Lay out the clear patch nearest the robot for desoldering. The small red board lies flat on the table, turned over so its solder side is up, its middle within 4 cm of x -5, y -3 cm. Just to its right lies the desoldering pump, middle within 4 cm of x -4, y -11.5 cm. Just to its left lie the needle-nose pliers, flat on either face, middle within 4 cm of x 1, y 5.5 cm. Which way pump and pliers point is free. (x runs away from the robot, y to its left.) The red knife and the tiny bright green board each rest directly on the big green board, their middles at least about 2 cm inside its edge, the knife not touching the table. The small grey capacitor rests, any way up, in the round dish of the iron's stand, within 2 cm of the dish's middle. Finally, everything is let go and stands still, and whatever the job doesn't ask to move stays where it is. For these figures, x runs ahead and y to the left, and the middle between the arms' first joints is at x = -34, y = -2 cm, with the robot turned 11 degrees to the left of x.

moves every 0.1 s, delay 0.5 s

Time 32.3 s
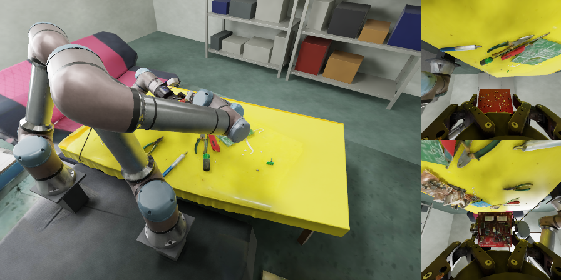C544 R465647460428531563434500425082 L471657455572529437566501576087

L501500499500500500460
hold
L501500500500501500460
L501500500500501500460
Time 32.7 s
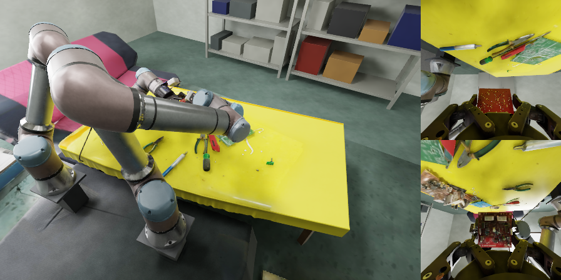C544 R465647460428531563434500425082 L472657455572529437566501576087

L500500500500500500460
hold
L499500500
hold
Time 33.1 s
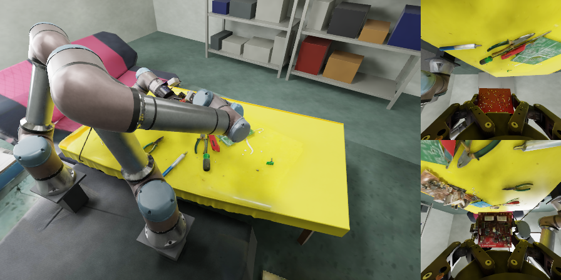C544 R465647460428531563434500425082 L472656455572529437566501576083

hold
R500500500500500500514
R500500500500500500505
R500500501500500500505
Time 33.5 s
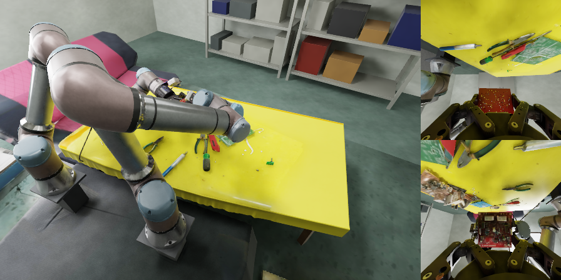C544 R465647460428531563434500425082 L472656455572529437566501575083

R500500501500500500505
R500500501500500500505
hold
R509481492
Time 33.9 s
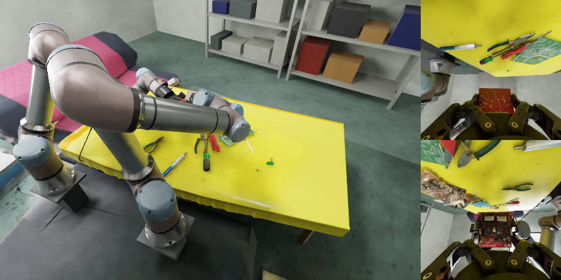C544 R465647460428531563434500425082 L472657455572529437566501575083

R517462485
R524455480494504496500
R528453479489507491500
R529456479484510487500
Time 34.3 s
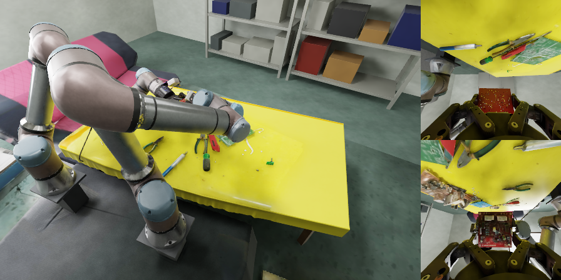C544 R465647461428531563434500425087 L472657455572529437566501576083

R529460480480513485500
R530462480478514483500
R530463480478515482500
R530463480477515482500
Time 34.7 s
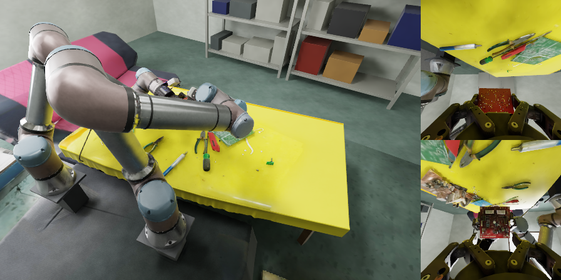C544 R470638457430535563433499426087 L472657455572529437566501576083

R531463481477515481500
R531462481477515481500
R530462481477515481500
R530462480477515481500
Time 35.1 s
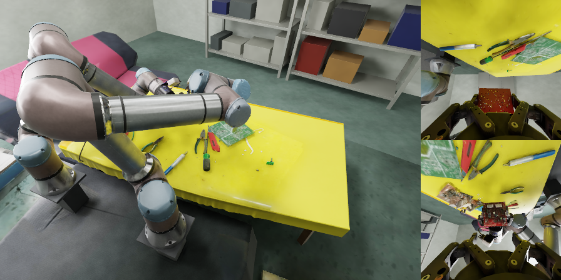C544 R476629452443554561425496434087 L472656455572529437566501576083

R530462480477516482500
R523471485483512486500
R516479489489508490500
R510488494494505494500
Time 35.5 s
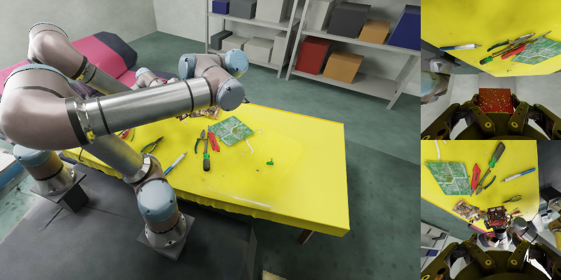C544 R483622448457571556418496443087 L472656455572529437566501576083

R505493497497502497500
R503497498
R501498499
hold
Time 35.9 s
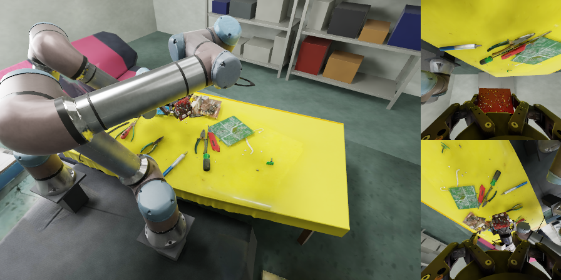C544 R489614444474585546412498453087 L472656455572529437566501576083

hold
hold
L501501500499500501490
L502505498497499505490
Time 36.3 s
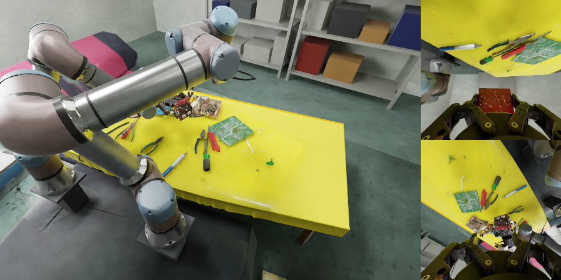C544 R490612444477586545411500455087 L472656455572529437566501576083

L505511496494497511490
L508518492490495519490
L510526488487493526490
L510533484484491534490
L509541479481489541490
L505549475480487548490
L500554470479485554490
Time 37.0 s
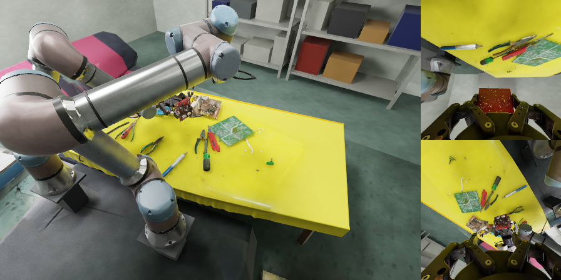C544 R490612443477587544411500455087 L472659454571532437563510577083

L493558466480482558490
L484560463482480562490
L475561461485479565490
L465559460488478566490
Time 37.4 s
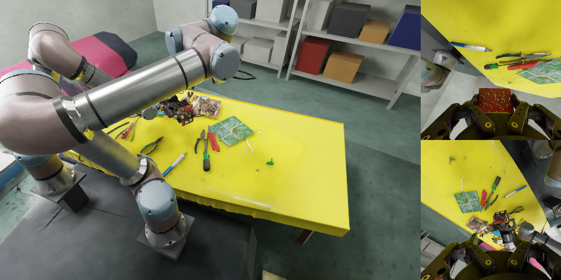C544 R490612443477587544411500455087 L474667450565542437552535578083

L455556460492478567490
L447550461496478566490
L440544464500478565490
L436536467504479562490
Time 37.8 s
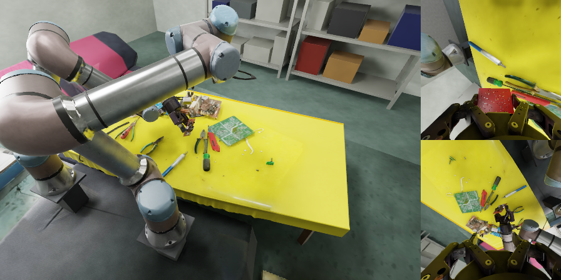C544 R490612443477587544411500455087 L473681442549560437515566574083

L433529471507480559490
L434521476510482554490
L436514480511485548490
L442508484512487542490
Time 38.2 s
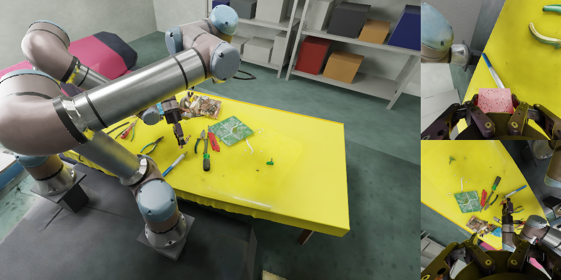C544 R490612443477587544411500455087 L462695433522576439463565567083

L449504488512490535490
L459501492510492528490
L470500495508495520490
L481499497505497513490
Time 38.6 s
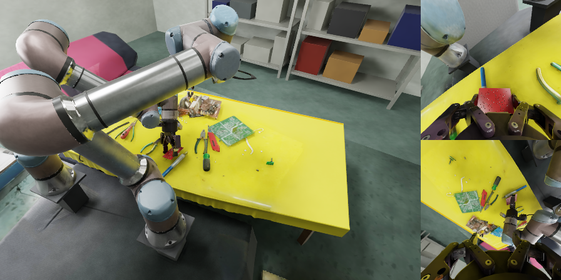C544 R490612443477587544411500455087 L446702426492583444428534560083

L489499498503499507490
L495499499502499504490
L498499499
hold
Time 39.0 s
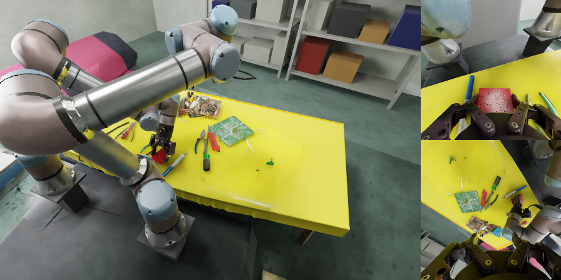C544 R490612443477587544411500455087 L434703423473582450417507556083

hold
hold
L500501500
L500504500
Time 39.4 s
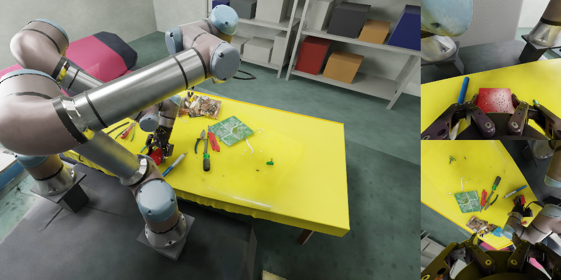C544 R490612443477587544411500455087 L432703423469582452416500555083

L500507500
L500509500
L499509500
L499507500
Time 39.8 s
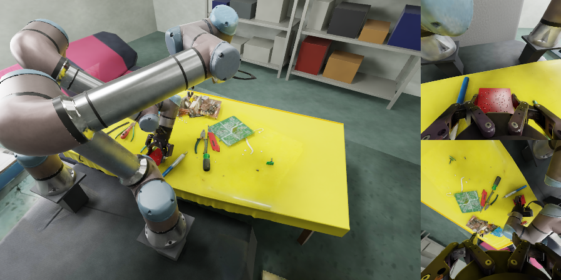C544 R490612443477587544411500455087 L432703423469582452416500554083

L499505500500501500514
L499503499500501500505
L499502499500501500505
L499501499500500500505
hold
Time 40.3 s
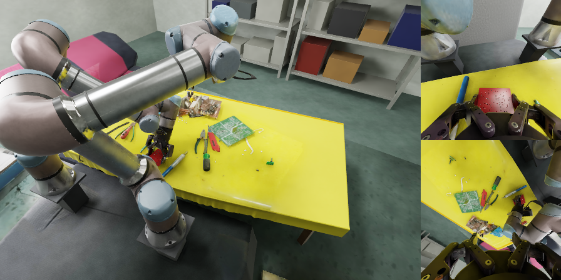C544 R490612443477587544411500454087 L432704423469582452416500554083

hold
L500488500
L500474500
L491454506504502496500
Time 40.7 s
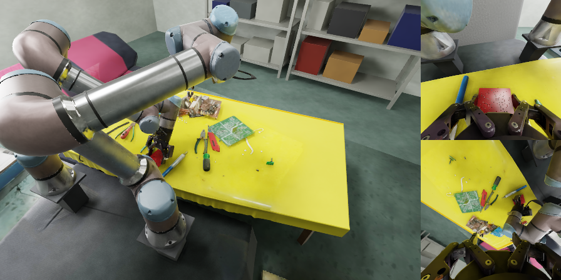C544 R490612443477587544411500455087 L432705423468582452416500555087

L483437513509504492500
L471427520513505489500
L461423525515506488500
L467440520512504490500
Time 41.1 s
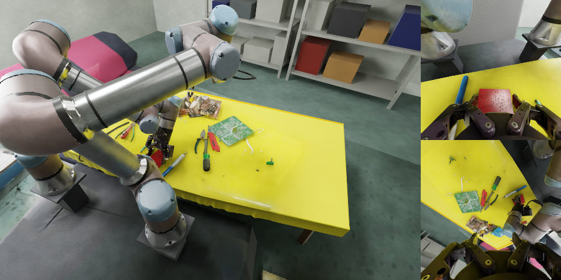C544 R490612443477587544411500455087 L432704423468582452416499555087

L463441523511504491500
L459441525511504492500
L452437530511504492500
L447433533511504491500
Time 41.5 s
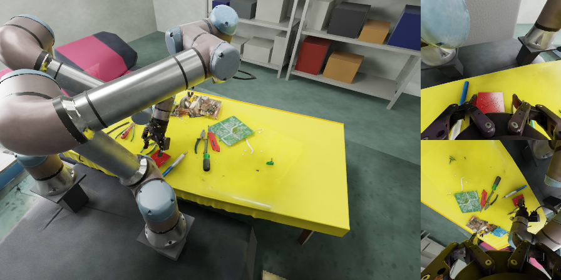C544 R490612443477587544411500455087 L427689426473587460418501557087

L457448526508503493500
L455448527508503494500
L453447528508503494500
L447442531508503494500
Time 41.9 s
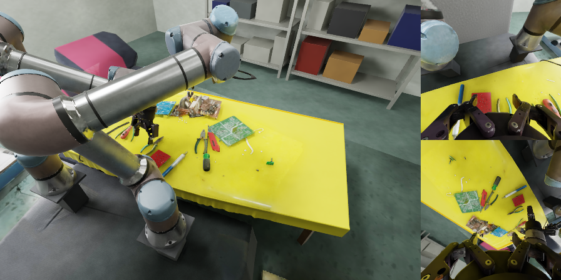C544 R490612443477587544411500454087 L418674431478593469420501560087

L443437534509503493500
L455450527507502495500
L453449528507502495500
L451448529506502495500
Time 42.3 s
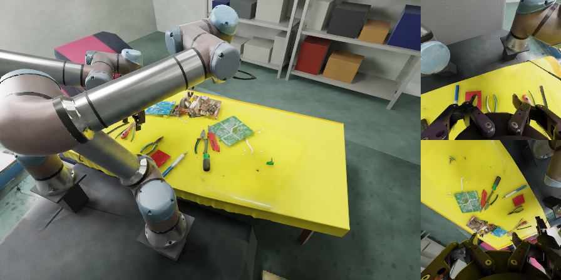C544 R490612443477587544411500455087 L406659439483596478422501562087

L445443533507503494500
L440439535507503494500
L453452528506502495500
L451451528506502495500
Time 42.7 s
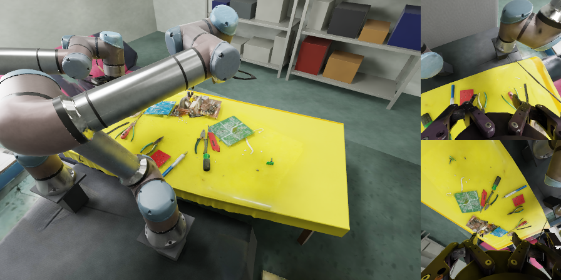C544 R490612443477587544411500455087 L395647445487598484423501564087

L449450529506502495500
L444445533506502495500
L439441535506503495500
L452453528505502496500
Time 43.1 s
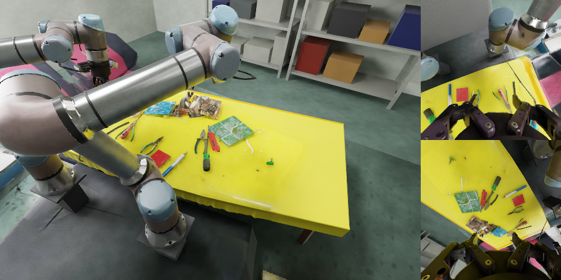C544 R490612443477587544411500455087 L383634453492599489425501566087

L450452528505502496500
L448451529505502496500
L458461523504501497500
L469472517503501498500
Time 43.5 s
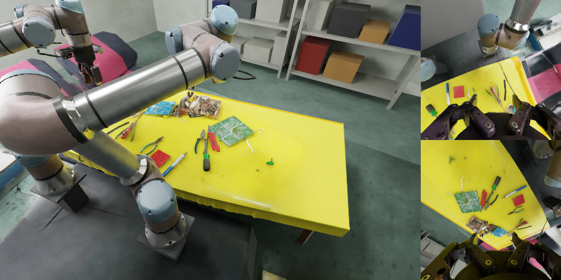C544 R490612443477587544411500455087 L371622460496600494426501567087

L482484510
L490492505
L495496502
L497498501
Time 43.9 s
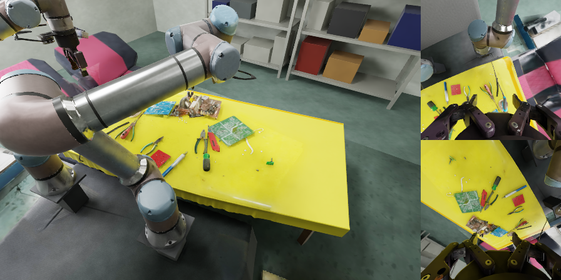C544 R490612443477587544411500454087 L359611467499600498427501568087

L499498500
hold
hold
hold
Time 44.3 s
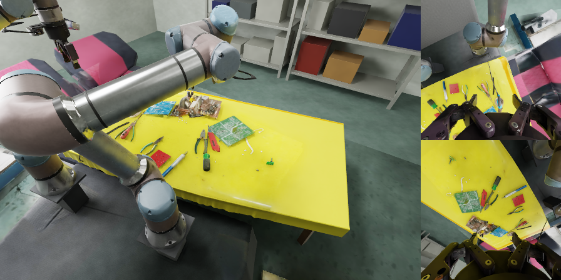C544 R490612443477587544411500454087 L355607470500600500427500568087

hold
R502504501499501500500
R508516503497501499500
R516534507493503498500
R524557512489504497500
R530579516486505495500
R534600519483507493500
R534616520481509491500
R530627519479510488500
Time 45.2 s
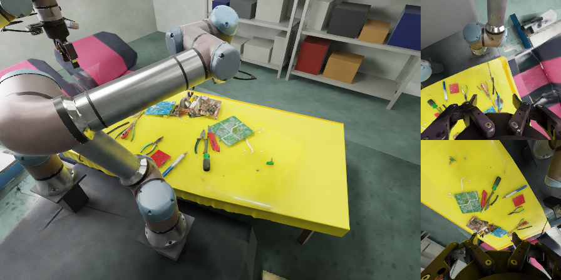C544 R492616444478588543410499456087 L354606470500600500427500568087

R521600514484508490500
R516603511484509488500
R511604508485510487500
R507609505486511484500
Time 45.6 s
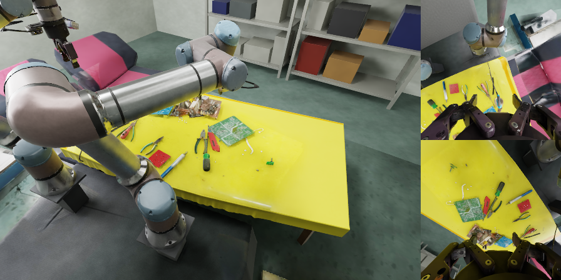C544 R500638448485594531408498461087 L354606470500600500427500568087

R502609501487512483500
R498600497489511483500
R495587493491510484500
R493569492493509486500
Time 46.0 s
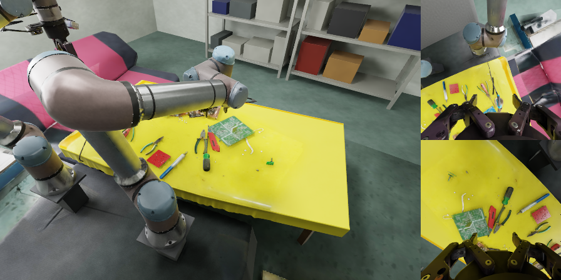C544 R505660451494598520406501467087 L354606470500600500427500568087

R494550492495507489500
R495532494497504493500
R497518497498502496500
R498509498
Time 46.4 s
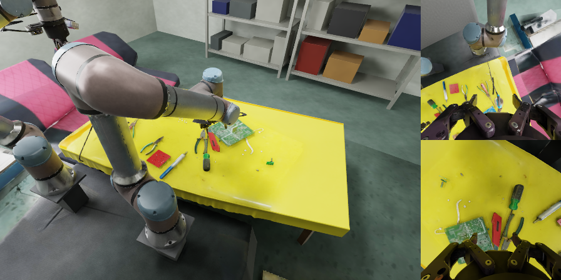C544 R506686452509599509404511475087 L354606470500600500427500568087

R499504499
R499502500
hold
hold
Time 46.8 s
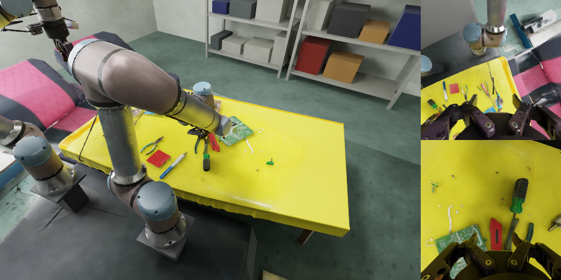C544 R504697450518598504404519480087 L354606470500600500427500568087

hold
R500501499500502500463
R501500498500504500463
R501500498500504500463
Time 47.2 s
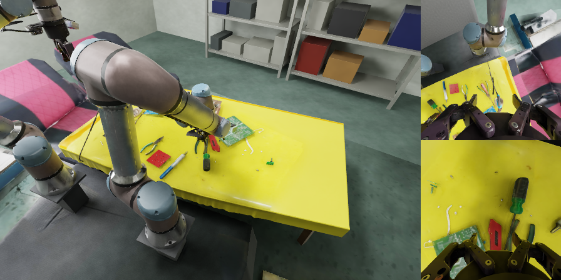C544 R504698450519598504404519480087 L354606470500600500427500568087

R500500498500503500490
R501504499500502500469
R502507499500501500485
R502511500
R503514500
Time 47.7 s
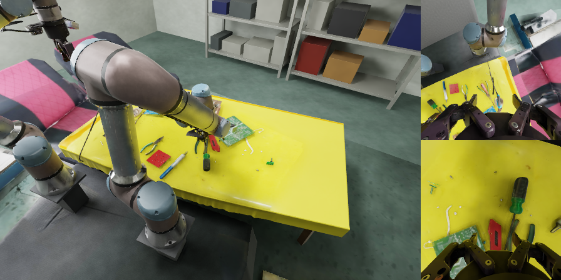C544 R504698449519598504404519481081 L354606470500600500427500568087

R504514500
R504513500
R504511500
R503510500
